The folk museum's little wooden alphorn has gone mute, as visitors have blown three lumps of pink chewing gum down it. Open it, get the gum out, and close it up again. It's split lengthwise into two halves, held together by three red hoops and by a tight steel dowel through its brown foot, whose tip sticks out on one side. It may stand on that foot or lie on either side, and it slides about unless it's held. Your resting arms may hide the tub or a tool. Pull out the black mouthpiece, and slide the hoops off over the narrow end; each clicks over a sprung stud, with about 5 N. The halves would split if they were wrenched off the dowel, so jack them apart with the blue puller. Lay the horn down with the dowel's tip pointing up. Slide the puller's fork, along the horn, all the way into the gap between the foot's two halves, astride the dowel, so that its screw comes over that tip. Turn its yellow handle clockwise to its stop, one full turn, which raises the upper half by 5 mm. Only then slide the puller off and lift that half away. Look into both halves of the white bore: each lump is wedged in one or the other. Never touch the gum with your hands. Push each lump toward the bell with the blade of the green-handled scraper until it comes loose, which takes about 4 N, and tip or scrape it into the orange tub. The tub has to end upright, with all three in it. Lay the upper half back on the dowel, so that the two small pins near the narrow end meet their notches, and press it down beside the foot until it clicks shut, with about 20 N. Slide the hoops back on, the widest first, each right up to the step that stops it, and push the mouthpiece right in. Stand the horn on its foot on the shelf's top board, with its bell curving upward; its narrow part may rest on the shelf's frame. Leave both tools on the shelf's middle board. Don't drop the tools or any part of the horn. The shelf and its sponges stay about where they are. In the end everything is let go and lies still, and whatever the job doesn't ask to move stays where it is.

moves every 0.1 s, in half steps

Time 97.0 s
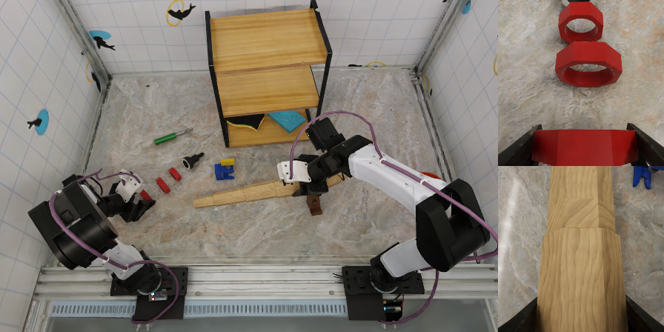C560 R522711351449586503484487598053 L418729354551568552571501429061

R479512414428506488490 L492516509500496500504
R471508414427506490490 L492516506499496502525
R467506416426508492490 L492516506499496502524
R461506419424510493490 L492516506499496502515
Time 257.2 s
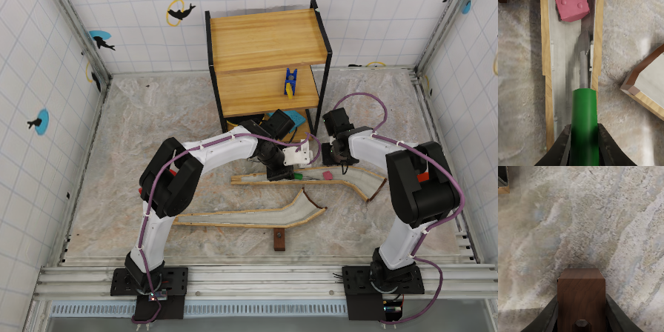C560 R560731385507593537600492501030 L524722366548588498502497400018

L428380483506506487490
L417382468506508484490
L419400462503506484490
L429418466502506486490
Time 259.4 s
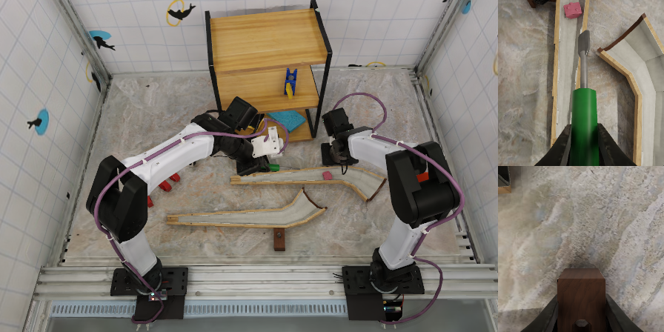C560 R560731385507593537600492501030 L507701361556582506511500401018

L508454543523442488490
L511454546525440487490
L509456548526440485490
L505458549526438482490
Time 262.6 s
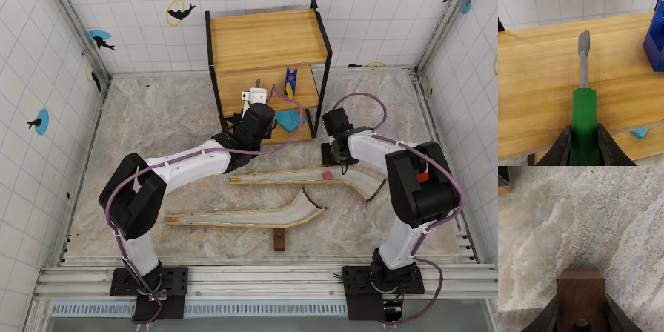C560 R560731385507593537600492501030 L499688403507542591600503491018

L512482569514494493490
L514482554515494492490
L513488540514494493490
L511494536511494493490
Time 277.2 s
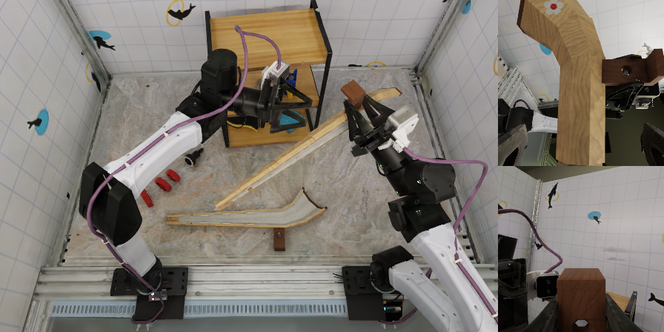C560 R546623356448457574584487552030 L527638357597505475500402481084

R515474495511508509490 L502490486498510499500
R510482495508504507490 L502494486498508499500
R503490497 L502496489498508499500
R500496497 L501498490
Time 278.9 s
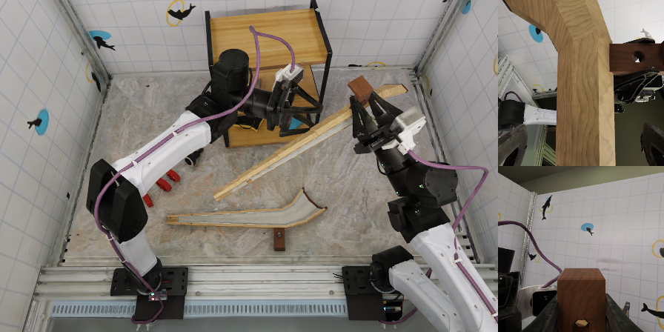C560 R548620355452451573586487549030 L533637352594504465497402481084

R497502500 L530500486501506498500
L523502491500504500500
L521502494500504500500
L515500497
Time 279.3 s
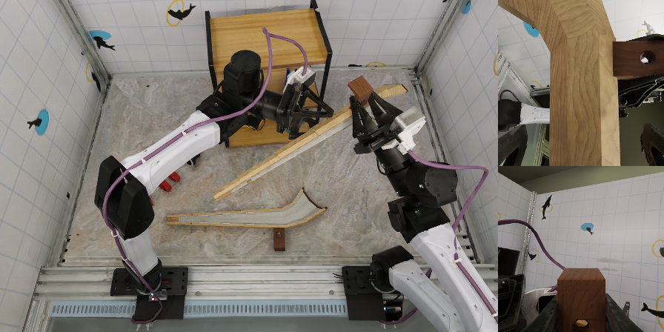C560 R548620355452451573586487549030 L537637350592504461496402481084

L513500498
L511500496500502500500
L517500496
L517500496500502500500
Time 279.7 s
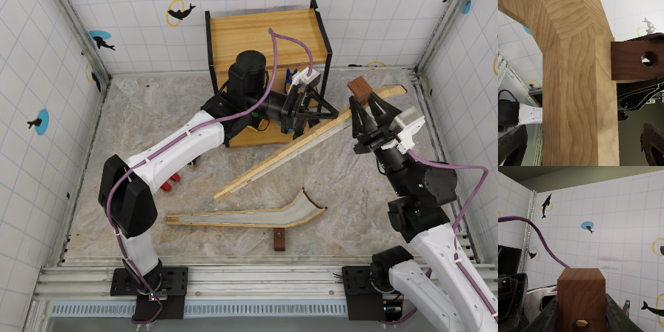C560 R548621355452452573586487549030 L539637348591503459495402481084

L513502498
L506500502500500500480
L502500504500498500480
L500500506500498500490
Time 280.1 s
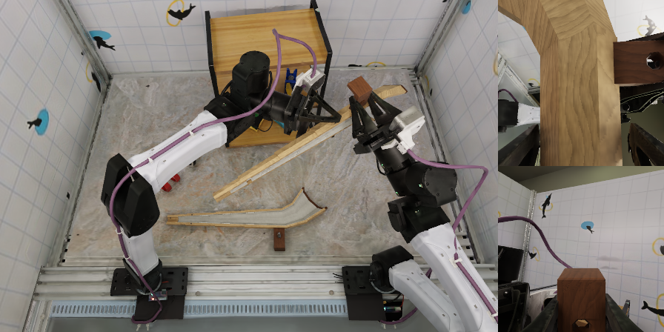C560 R548621355452452573586488549030 L540637348591503459495402481065

L500500506
L500500503
hold
L500500503500498500476
L500500503500498500476
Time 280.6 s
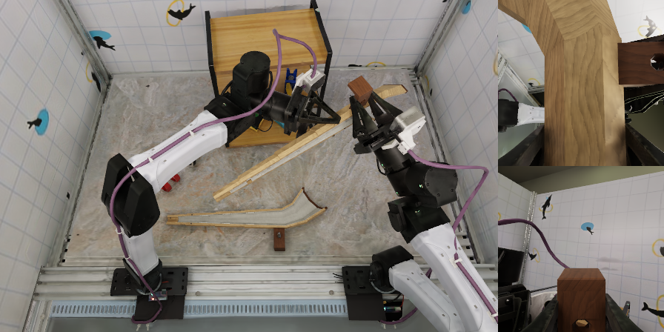C560 R548620355452451573586488549030 L540637348591504459495402481054

L500498503503498500487
L500498503503498500488
L500498503503498500488
hold
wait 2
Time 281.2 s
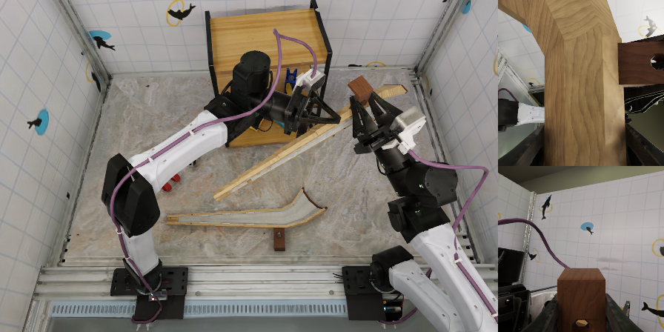C560 R548620355452451573586488549030 L540637348591504459495402481054

hold
hold
hold
hold
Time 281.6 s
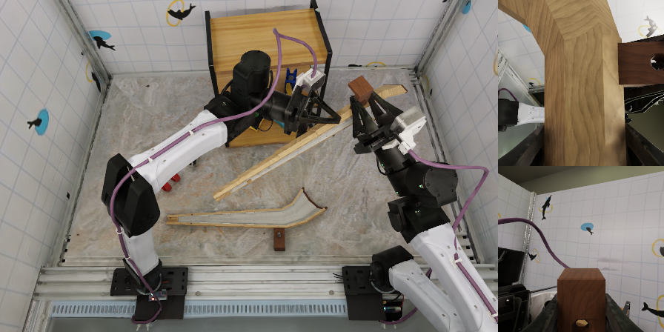C560 R548620355452451573586488549030 L540637348591504459496402481054

R499502502500500497531
R499502502500500497531
R499502502500500497521
hold
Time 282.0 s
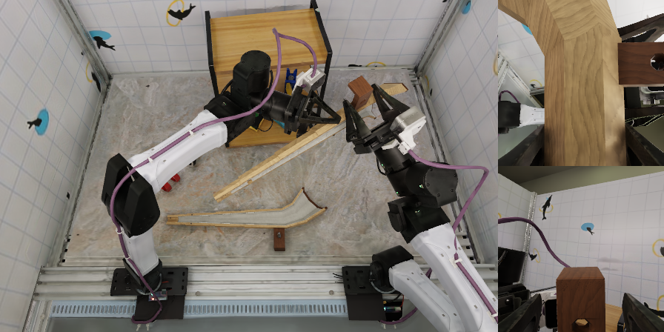C560 R548620355452451573586488549060 L540637348591504459495402479054

hold
hold
hold
hold
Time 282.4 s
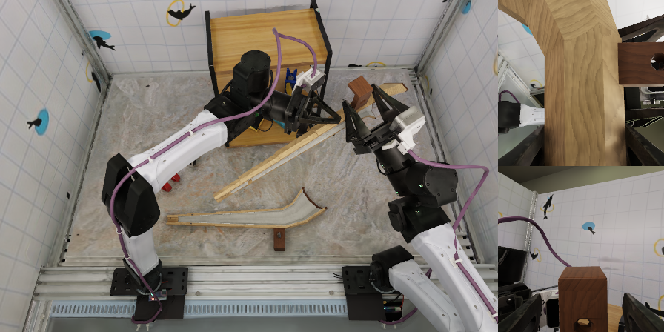C560 R547620355451452573586488550060 L540637348591504459495402479054

R507516485498498499500
R516530469496496499500
R531550455490498499500
R536574455484500500500
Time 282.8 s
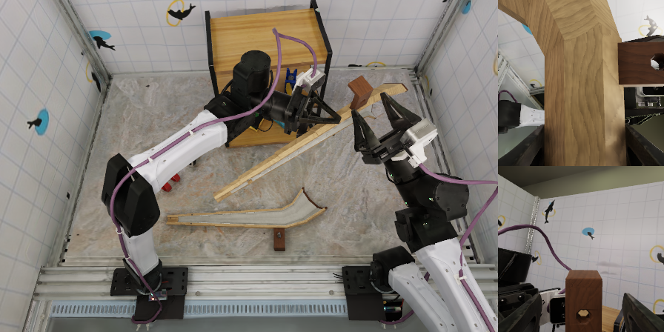C560 R552620347452449571586485548060 L540637348591504459495402480054

R524578481479498500500
R520586501466502500500 L493520502508500499490
R520596517453506499500 L489538504518500500490
R528600516443512502500 L482566506530498502490
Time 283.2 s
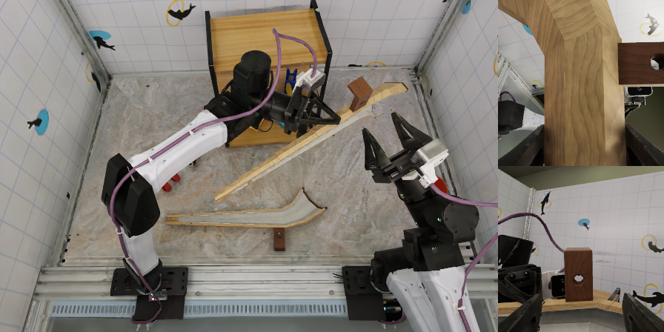C560 R556627342454455577588488546060 L540638348591505459494403475054

R533596517441516502500 L475590505536496504490
R534588521438518502500 L468602507540496505490
R537580518441520505500 L461596503543496505490
R538578514442522503500 L457580495550498503490
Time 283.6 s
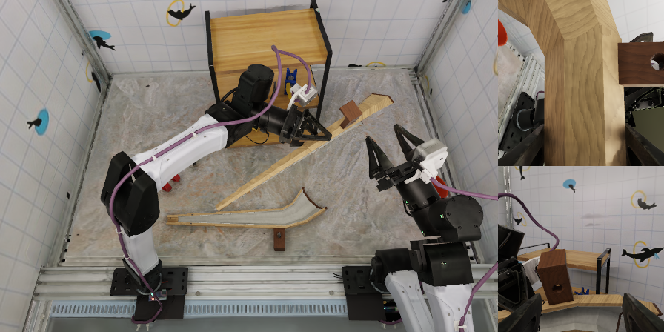C560 R560636344460477589591498541060 L538655351592516463500408462054

R539580513442524503500 L455574488553500503490
R542578512442526503500 L452568482554502504490
R544578514441528502500 L449566480557504504490
R545584518439528500500 L446570480557506507490
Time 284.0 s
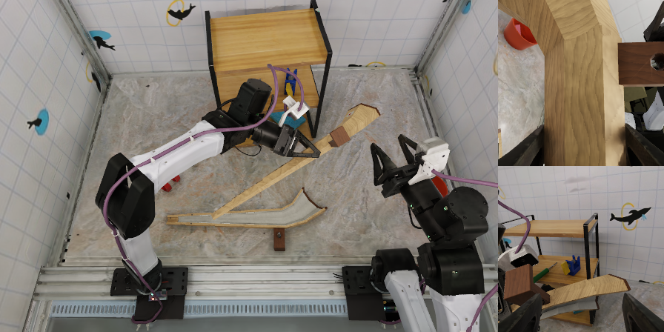C560 R565643343468500595595506532060 L534669350591528469505419442054

R545586515439530500500 L446572480556508508490
R546584511440530499500 L443574483557510510490
R546578505443528499500 L442574485558512513490
R546572502443528499500 L439572485558514513490
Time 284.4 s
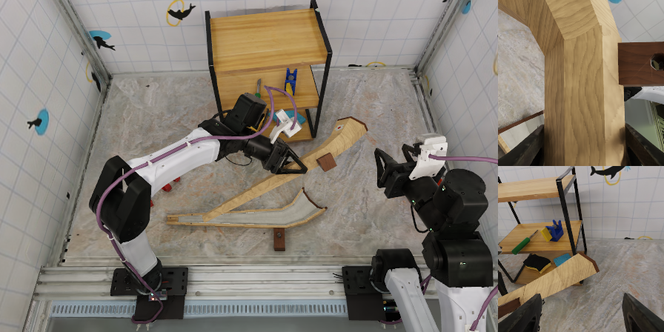C560 R570652344479527594598512519060 L527682349587543475509437423054

R545570499444528497500 L438570486556516514490
R544570495444526497500 L436566485555518516490
R546568492444526497500 L437564488554518517490
R546566489446528496500 L435564489554520517490
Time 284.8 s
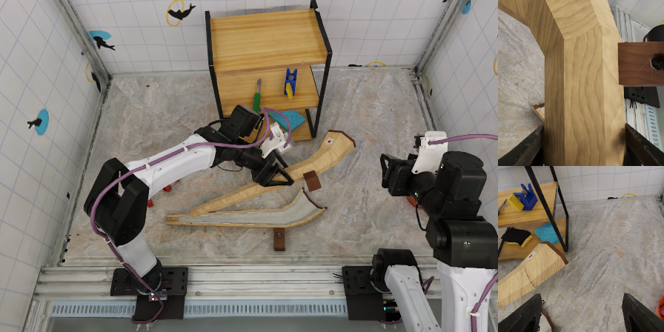C560 R575660344489551585599514504060 L520695350581557483510459409054

R543564487446526496500 L434562491552520519490
R541562485447524494500 L433560492550522519490
R543556484451524495500 L436554495545520518490
R536544486461520496500 L448536493535518514490
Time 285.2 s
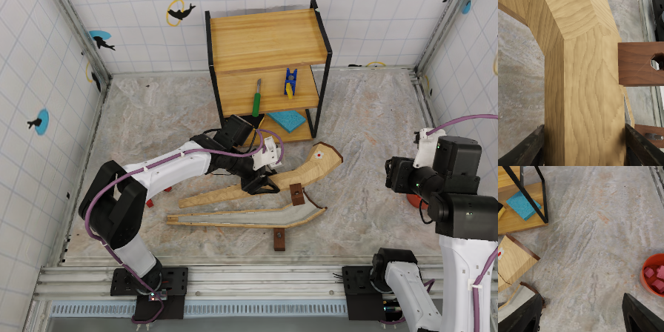C560 R580668342497571571599512492060 L512705351573568491506481402054

R533536486467518495500 L454528489529516512490
R529530488470514495500 L459522489526516509490
R528526492473514495500 L459522486522514508490
R526526494475514495500 L465518488519512506490
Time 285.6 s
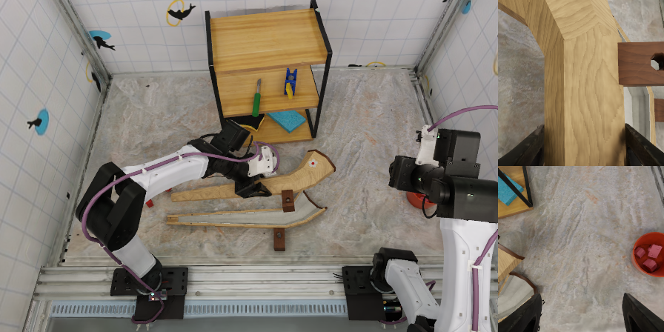C560 R583671341501579561598510486060 L507711351567574496502493400054

R521522494483510496500 L472508489514510502490
R521516494485510495500 L478502489513510500490
R520514496487510497500 L481500489511508499490
R520514498485510495500 L479500487510508498490
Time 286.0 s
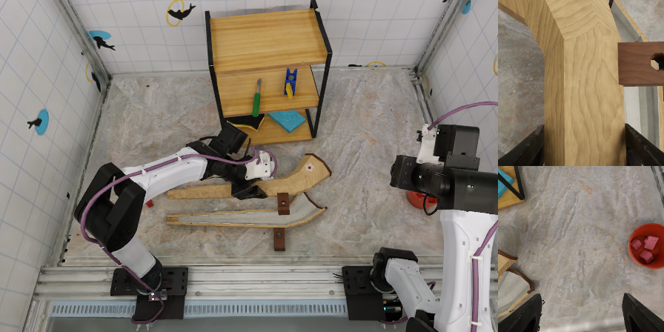C560 R584672341502583556598509483060 L505713351564576498500497400054

R518516500485510495500 L478504486508508499490
R518516500485510495500 L478504486508508499490
R517514499488508495500 L483498486507506498490
R515510497491508495500 L488494487505506497490
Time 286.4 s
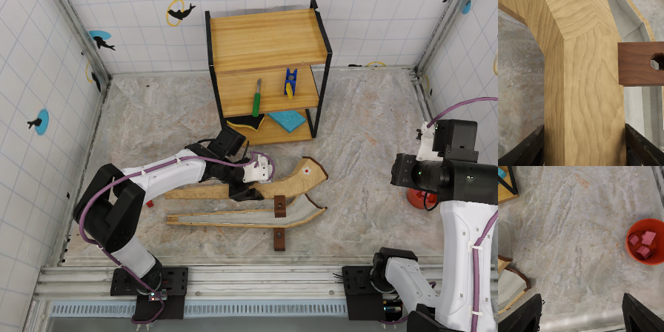C560 R585673341503585552598508481060 L503715351563578499499500400054

R514510496493506496500 L492490488504506495490
R514508496495506496500 L492490488504506495490
R513508498495506496500 L492490488502506494490
R510508498495506496500 L492490488502506494490
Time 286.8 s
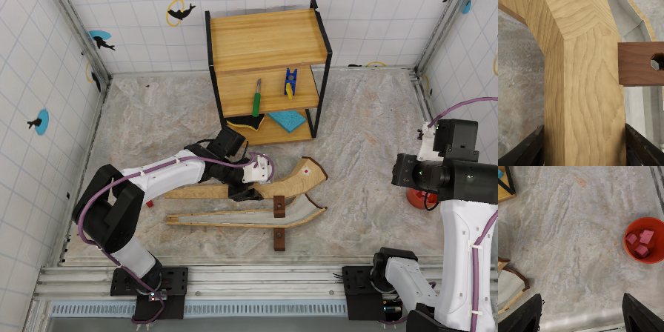C560 R585673341504585552598507480060 L503715351563578500498501400054

R510508498494504498500 L495490488502504494490
R507508498 L499492489500504494490
R504506498 L502496491
L504498493
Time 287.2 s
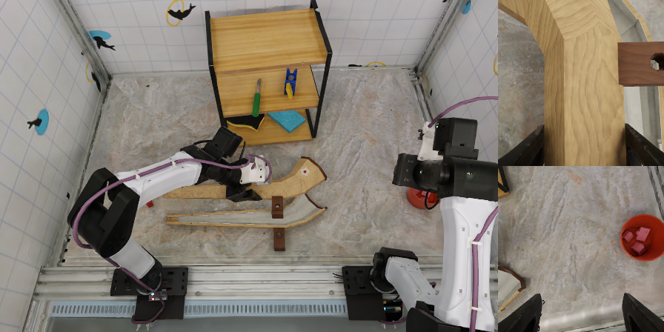C560 R586674341506587550598506479060 L502714350564577500497503400054

L502500494
L501500496
hold
hold
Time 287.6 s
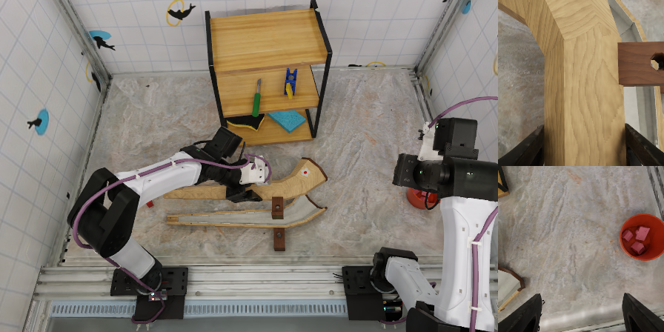C560 R586674341506587550597506479060 L502714349565576499496502400054

hold
hold
hold
R477514496497494510500 L502504494503498500490
R457528492493488520500 L502504489
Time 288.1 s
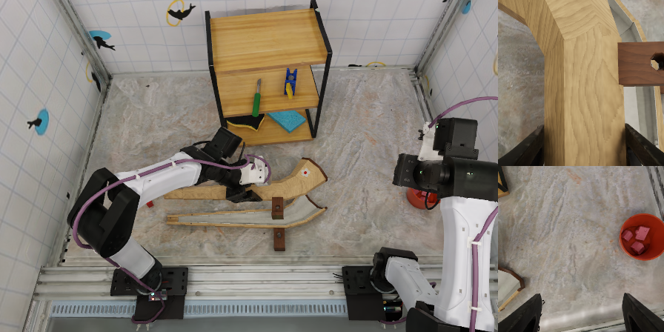C560 R586674341505587549598506479060 L502714349565576499496502400054

R435546487488482529500 L503506479504496498490
R416560481482478540500 L505504475507494498490
R422550483484480537500 L508502478507494498490
R419548481486480538500 L508504478507492498490
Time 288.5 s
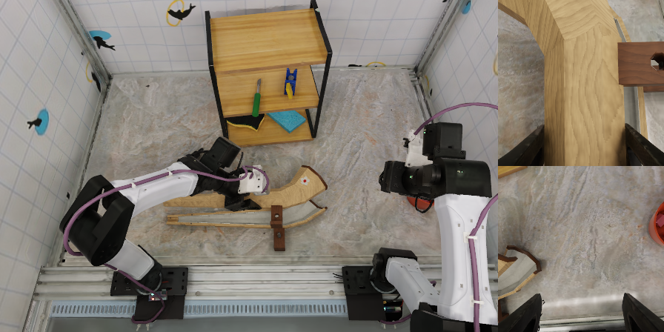C560 R578682339490590542598517486060 L502716343567574499495503400054

R415550480485478539500 L507506482508490499490
R426542482488482535500 L503506487507490501490
R425536483490480536500 L503506484506490502490
R419536483490478539500 L504508483509490502490
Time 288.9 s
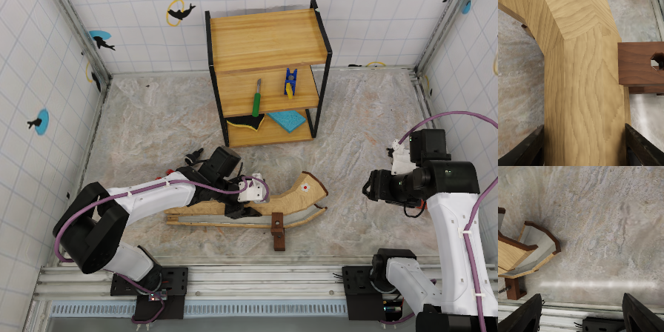C560 R569690335474591531595529493060 L502717339568574500496504400054

R430530490494482534500 L502508486507492504490
R424530487492480538460 L502510486506492502490
R420532486490480542460 L502508489506492502490
R431526488493482536460 L501508493506492502490
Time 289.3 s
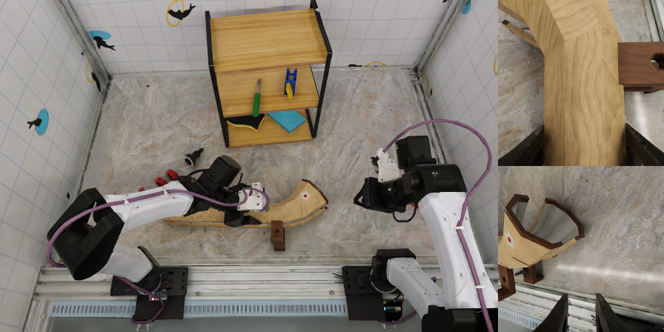C560 R560696332459589522591542499013 L501719334567574500495505400054

R426530484490480539480 L503502500505492504490
R422528483489480541494 L504498511506492502490
R431526483488482535500 L504498514506492502490
R438522484490484533500 L502498513506492502490
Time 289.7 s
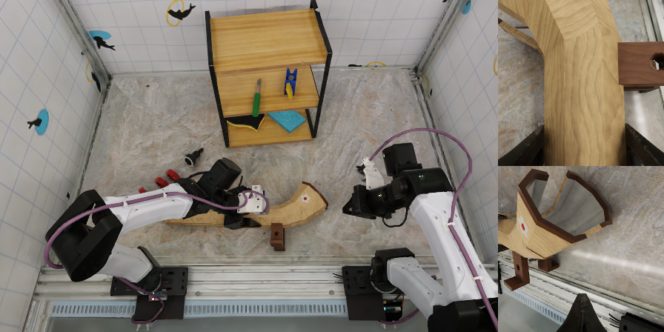C560 R552701329447584513585553504000 L501719333567574500495505400054

R444518486491486532500 L502498513506492502490
R445522482490484531500 L502498510506494502490
R450518481489486528500 L503498508
R457514482490488523500 L503498505
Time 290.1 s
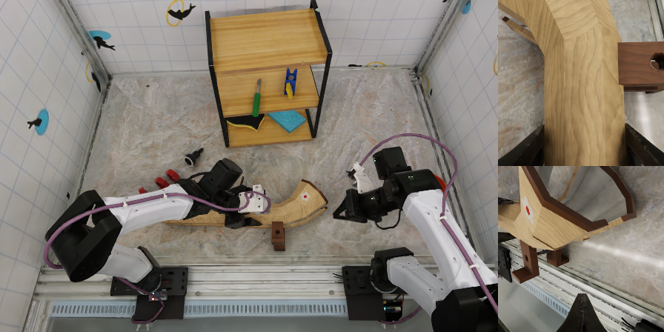C560 R547705327439579505579560506000 L502719334566575504498507400054

R465510483492490522500 L502498504
R467510483492492519500
R472510481490492518500
R473510479490492515500
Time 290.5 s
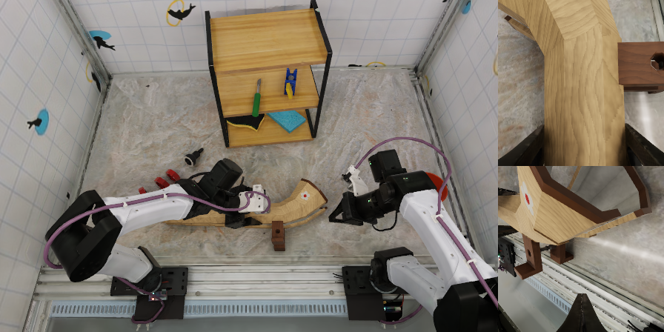C560 R545707326436577501577564507000 L501719334566575504498507400054

R473510479490492515500
R474508481491492513500
R477506483491494513500
R482502487492496512500
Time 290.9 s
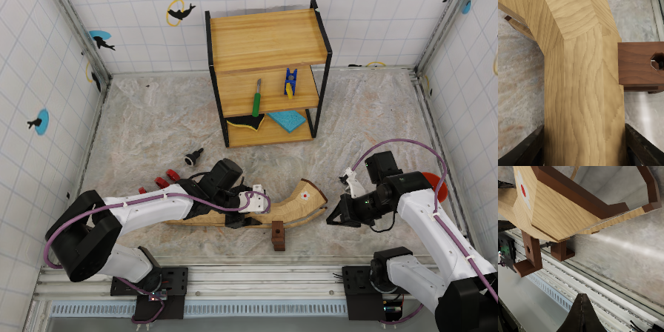C560 R544709325435576499576565507000 L501719334566575504498507400054

R484500488492498512500
R485500487494498510500
R485500487494498510500
R486500488495498509500
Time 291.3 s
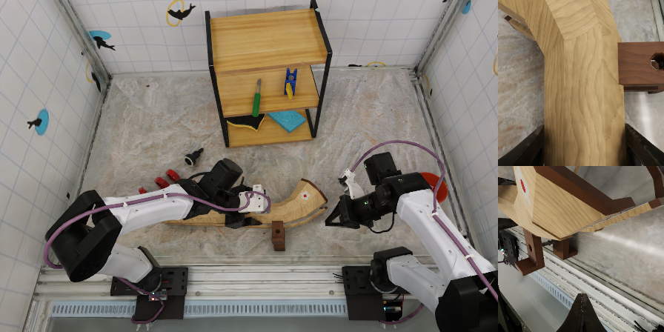C560 R543709324434575497575566507000 L501719334566575504498507400054

R490498494496498507500
R494498498
hold
hold
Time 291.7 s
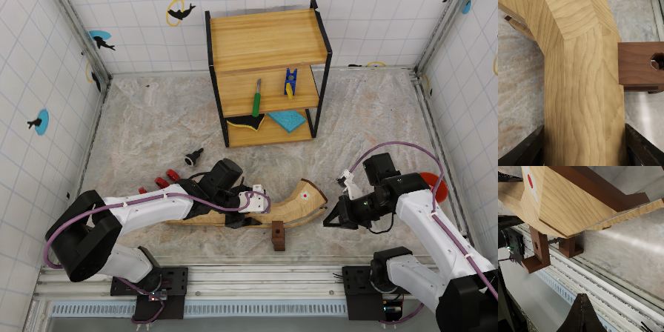C560 R542708323431572496572569506000 L501719334566575504498507400054

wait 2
L503500500
L504502501497500500490
L506506500
L506508500496502502490
L506514500495502503490
L507520498492502506490
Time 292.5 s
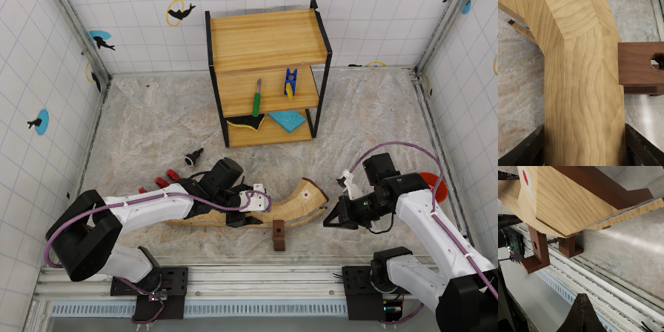C560 R542709323431572495572569506000 L502719335566575505498508400054

L504526495491502508490
L502530494491502508490
L500530494491502508490
L500532494491502508490
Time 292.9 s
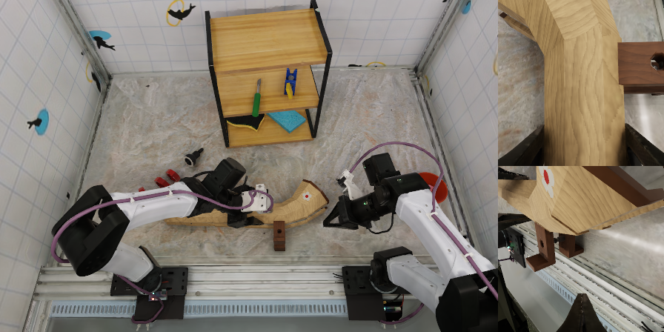C560 R542709323431572495572569506000 L503721335565576503498506400054

L501528496491502508490
L501526496491500508490
L500522497493500508490
L498520496495500506490
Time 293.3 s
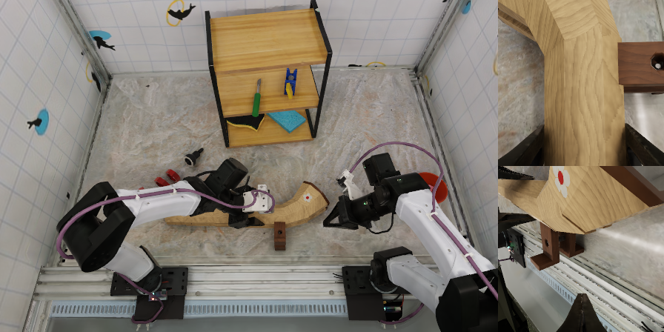C560 R542709323431572495572569506000 L503723335564577501497504400054

L498518496495500506490
L497518497495500506490
L497518497495500506490
L498518496495500506490
L497514495496500505490
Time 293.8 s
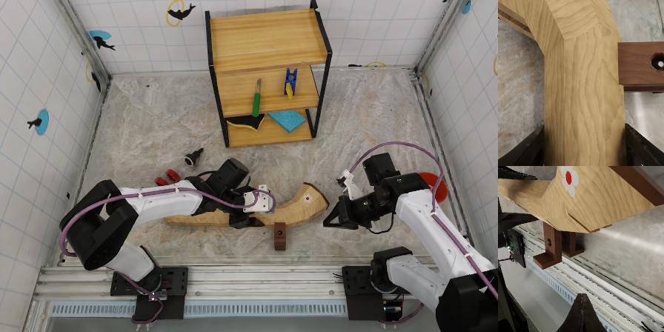C560 R542709323431572495572569506000 L503724335563578500497503400054

L495508496
L495508496
L495508496
L495508496
L495508496
L495508496
L497508497
L497508497
L497506497
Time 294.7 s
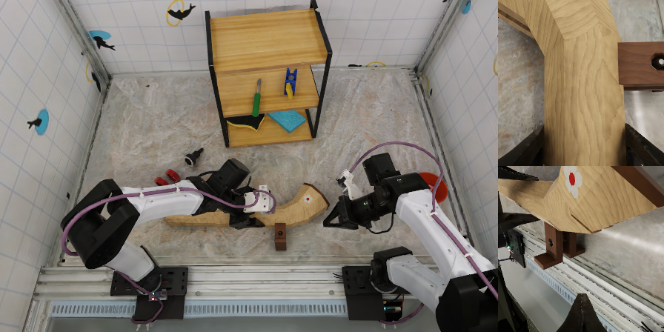C560 R542709323431572495572569506000 L503724335563578500497502400054

L496504499
L496504499
L496504499
L496504499
L496504499
L496504499
L496504499
L496504499
L496504499
L496504499499500502527
L496504499499500502527
L496502499499500502518
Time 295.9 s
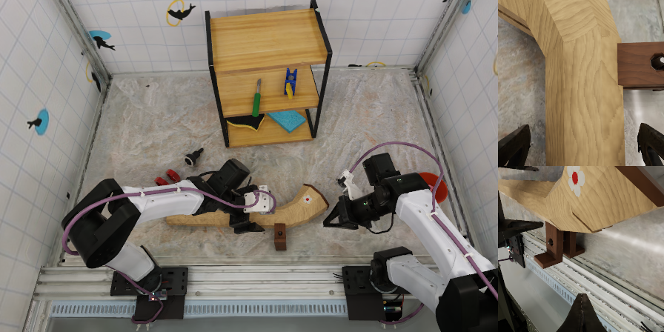C560 R542709323431572495572569506000 L503725335562578499497502400079

hold
hold
hold
hold
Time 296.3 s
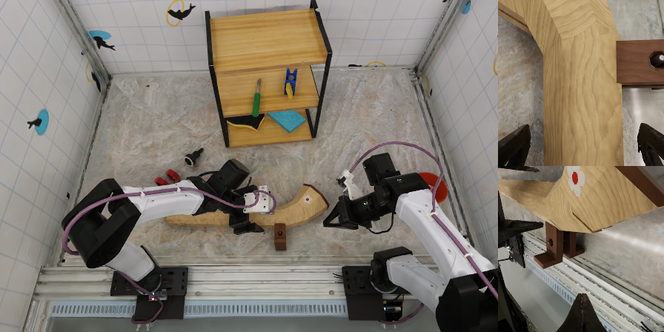C560 R542709323431572495572569506000 L503725334562579499497501400079

hold
L482486493499502502500
L465476488496504505500
R497498503507492495500 L441464489497508503500
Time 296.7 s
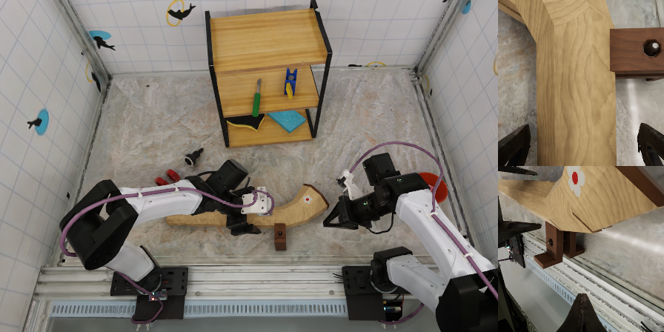C560 R542709323431573495572569506000 L500725333559581498497499400079

R493498508512484492500 L426454494500512497500
R493498508512484492500 L444462492500512494500
R490490515516480490500 L441478486497516495500
R486484522523474488500 L433492482497520495500
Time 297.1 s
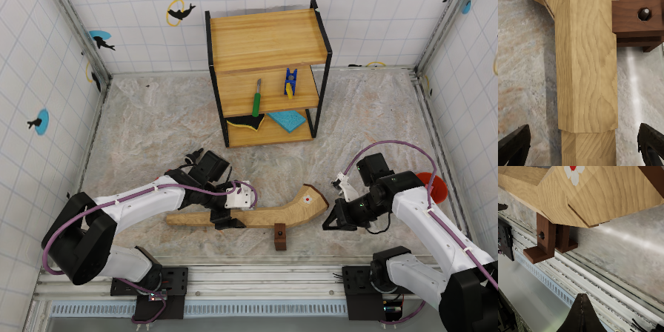C560 R541711322436576490575565514000 L489720336559581499496501400079

R485480527525474490500 L432496487497516495500
R484480528525472490500 L429496484498516493500
R481480528526470488500 L429496481498516493500
R481480526523474491500 L443496480497514492500
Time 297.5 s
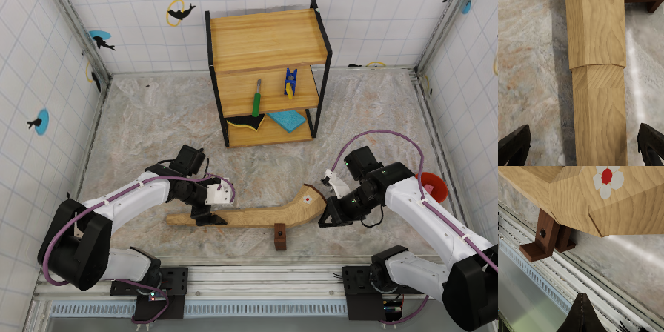C560 R539710323442580487575559529000 L478721339558581499495502400079

R478480526525472490500 L441496476498514490487
R477480527528468489500 L436496474498514490487
R481480526523474491500 L450494475498512490493
R478482526525474490500 L451494471498512490500
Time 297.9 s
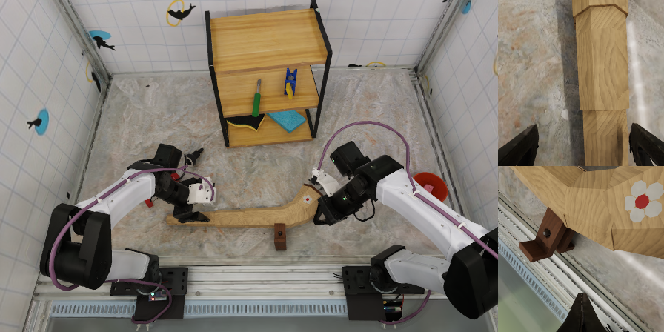C560 R536709325450585486572551547000 L465722340558582499494502400067

R475482526526470488500 L447496470498512487500
R468480528527462487500 L434496472496506489500
R467480529530462486500 L431498473496504489500
R468482528530460484500 L447498470493504489500
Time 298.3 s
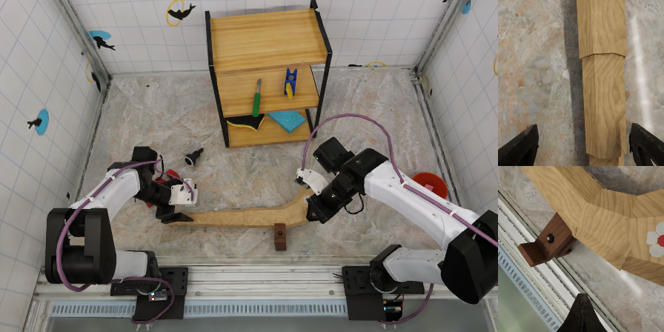C560 R531708327459590486564540565000 L453723340558582502497505400067

R467482527530460484500 L457498474492502488500
R465484528530460484500 L481496476492504488500
R467486527528460482500 L498492477492504488500
R468488525528460482500 L510488482495506488500
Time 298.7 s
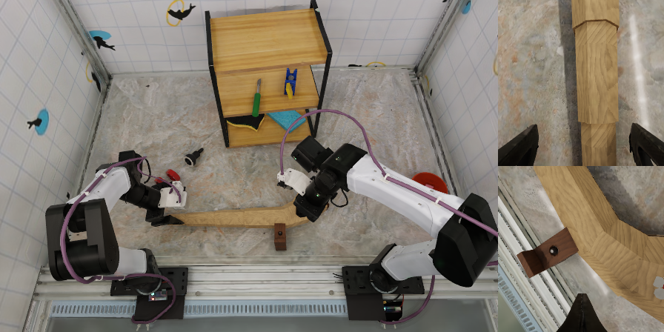C560 R525707330468594490550526582000 L447724339558581501497504400067

R468488525530460481500 L512488484493504489500
R469490521528462479500 L512488486493502489500
R468490522528462479500 L512488486493500489500
R468492522527462478500 L511488491493500489500
